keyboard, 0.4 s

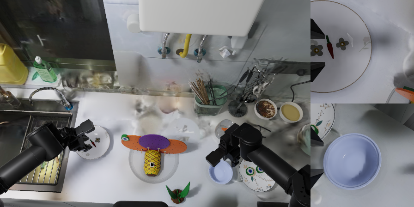R 367 1171 302, 20 95 -24, -58 31 75, 38. L -297 1194 387, 34 93 16, 43 0 -90, 39. Camera 1252, 2 89 45, 100 -2 0

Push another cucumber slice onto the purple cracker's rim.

R> d48 f1 s5 i4 e2 j3 z2 L> x1
